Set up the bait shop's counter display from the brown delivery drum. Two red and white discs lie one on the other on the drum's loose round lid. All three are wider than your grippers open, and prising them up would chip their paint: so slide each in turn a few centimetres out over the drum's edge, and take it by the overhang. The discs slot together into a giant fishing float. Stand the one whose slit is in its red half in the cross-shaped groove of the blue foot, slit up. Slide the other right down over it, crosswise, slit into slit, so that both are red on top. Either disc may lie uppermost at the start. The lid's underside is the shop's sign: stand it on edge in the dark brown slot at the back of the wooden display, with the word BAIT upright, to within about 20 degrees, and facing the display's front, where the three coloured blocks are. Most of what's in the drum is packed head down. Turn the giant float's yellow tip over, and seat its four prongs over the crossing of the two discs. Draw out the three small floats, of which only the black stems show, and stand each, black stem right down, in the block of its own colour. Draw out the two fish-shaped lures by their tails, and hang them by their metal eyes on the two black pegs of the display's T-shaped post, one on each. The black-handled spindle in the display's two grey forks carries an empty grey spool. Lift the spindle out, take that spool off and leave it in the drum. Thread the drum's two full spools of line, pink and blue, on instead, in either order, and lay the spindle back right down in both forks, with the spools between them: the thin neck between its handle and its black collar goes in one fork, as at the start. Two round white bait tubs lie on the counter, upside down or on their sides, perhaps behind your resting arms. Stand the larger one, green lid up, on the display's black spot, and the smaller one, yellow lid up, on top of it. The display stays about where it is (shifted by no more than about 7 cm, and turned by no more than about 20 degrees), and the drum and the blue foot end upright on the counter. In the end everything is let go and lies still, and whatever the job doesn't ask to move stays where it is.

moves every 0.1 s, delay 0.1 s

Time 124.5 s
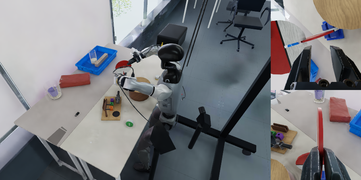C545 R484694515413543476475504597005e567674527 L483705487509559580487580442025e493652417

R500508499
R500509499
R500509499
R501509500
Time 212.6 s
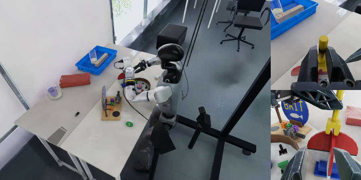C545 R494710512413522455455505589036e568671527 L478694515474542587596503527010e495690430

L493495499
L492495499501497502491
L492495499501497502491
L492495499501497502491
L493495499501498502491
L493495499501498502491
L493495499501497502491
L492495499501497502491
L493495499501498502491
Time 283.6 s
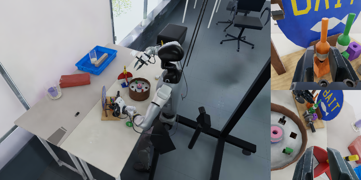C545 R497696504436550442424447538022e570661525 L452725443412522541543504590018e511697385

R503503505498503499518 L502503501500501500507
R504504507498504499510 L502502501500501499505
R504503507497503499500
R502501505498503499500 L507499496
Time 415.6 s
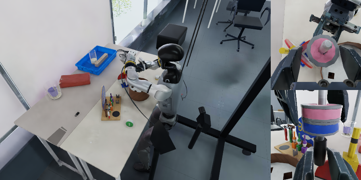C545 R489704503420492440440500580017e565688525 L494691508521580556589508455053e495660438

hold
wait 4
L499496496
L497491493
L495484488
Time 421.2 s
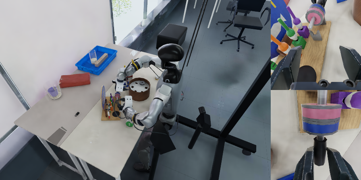C545 R465727478473596498404473502017e516671495 L474722444457544579589536528053e514675376

R497500503 L499502498
R497500503 L501502499
R497500503 L501501499
R497499503 L501502498
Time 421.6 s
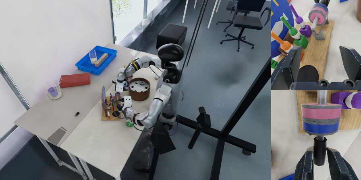C545 R464727479473596498404473502017e516672495 L474722444457544579589535529053e514675376

R498499502 L502501499
R498499502 L501501499
R498499502 L502501499
R497499503 L502501499
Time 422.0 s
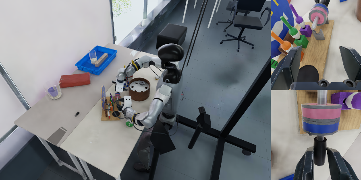C545 R465727478473596498404473501017e516672495 L474722444457544579589535529053e514675376

R497499503 L502501499
R497499503 L502501499
R498499502 L502501499
R498499502 L502501499
R498499502 L502502499
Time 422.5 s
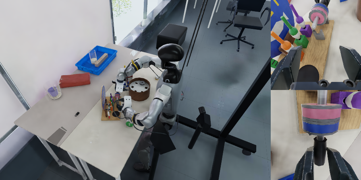C545 R464727479473596499404473502017e516672495 L474722444457544579589535529053e514675376

R498499502 L501502499
R498499502
R498499502
R498499501
R498499501
R498499501
R498499501
R499499501
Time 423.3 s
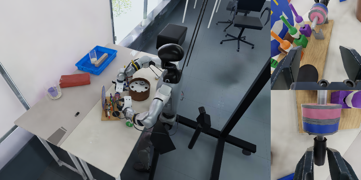C545 R464727479473596499404473501017e516672495 L474723444457545579589535529053e514675376

R499499501
R499499501
R499499502
R499499502
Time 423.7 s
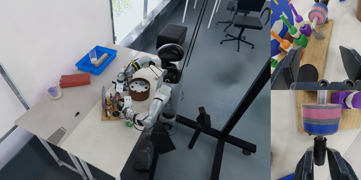C545 R464727479472596500404472501017e516672495 L474723444457545579589535529053e514675376

R499499502
R498499502
R498499502
R499499502
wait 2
R499499501
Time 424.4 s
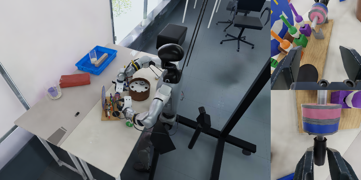C545 R464727479472596500404472501017e516672495 L474723444457545579589535529053e514675376

R499499501
R499500501501501500490
R499502501
R499504501502501500490
R499505501
R500506501
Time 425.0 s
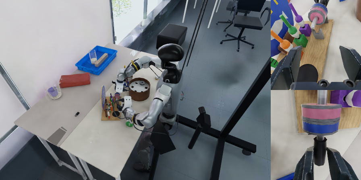C545 R464728479472596501404472501017e516672494 L474723444457545579589535529053e514675376

R500505501
R500505500
R499506499
R499506499
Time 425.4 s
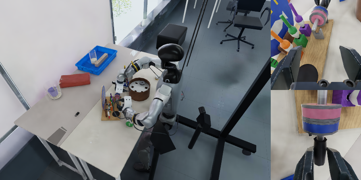C545 R464730479472596502404472502017e516673494 L474723444457545579589535529053e514675376

R500506500
R500506501
R500507500
R499507500
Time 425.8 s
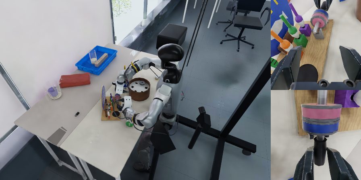C545 R464732479473596501404473501017e516675493 L474723444457545579589535529053e514675376

R499507500
R499507501
R499506501
R499505501
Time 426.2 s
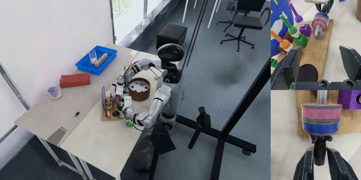C545 R464733479473596501404473501017e516676493 L474723444457545579589535529053e514675376

R500500500
R500500500500500500490
R501500500
hold
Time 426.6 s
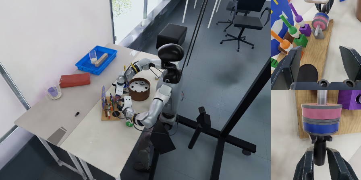C545 R464733479473596501404473501017e516676493 L474723444457545579589535529053e514675376

hold
R500500500500500500514 L503491488499505498511
R500500500500500500511 L506483476497511496511
R500500500500500500508 L505479474497512496506
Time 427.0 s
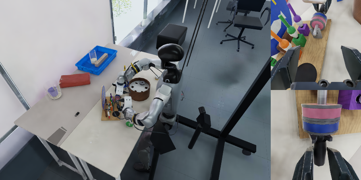C545 R464733479473596501404473501027e516675493 L476720439465549580592532521063e515671375

L506483472497514497500
L509488468496515498500
L506493469495512500500
R501495500 L509499468494513501500
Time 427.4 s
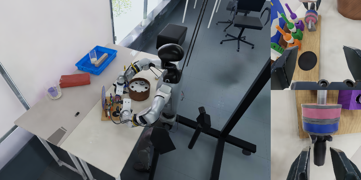C545 R464733479473596501404473501027e516675493 L480716429481553583595530503063e517665375

R503491500 L511504465492514501500
R503490500 L509505467492511501500
R503485498 L510509468492511502500
R502483497 L511512469491511502500
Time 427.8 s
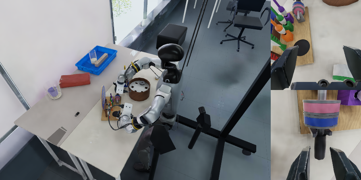C545 R465730480473596502404473501027e516673495 L484718421492558581595530488063e517665375

R502482498 L511513469491511502500
R502489497 L507509479493507501500
R501490498 L506509482494505500500
R501490498 L506509483494505500500
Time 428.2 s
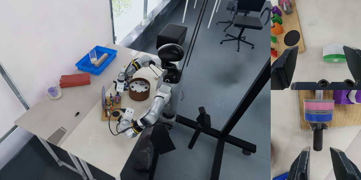C545 R465726480473596502404473501027e517670496 L487721413499564577592530476063e517667375

R500489498 L506510483494505500500
R501491498 L505509485494504501500
R500492498 L505508486495503500500
R500493498 L504507488495503500500
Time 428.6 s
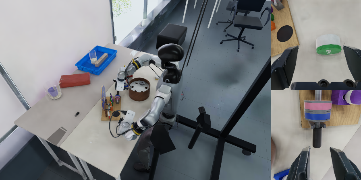C545 R466723480473596502404473501027e517669496 L489724409504567574590530468063e517669374

R500493498 L504506489496503500500
R500493498 L503506489496502500500
R500493498 L503505489496502500500
R500495498 L502504491496501500500
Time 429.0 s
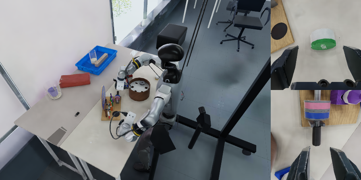C545 R466722480473596502404473501027e517668496 L490726407506569572589529464063e517670374

R500496499 L502503493
R500497499 L501503495
R499497498 L500502495
R499497498 L500502495
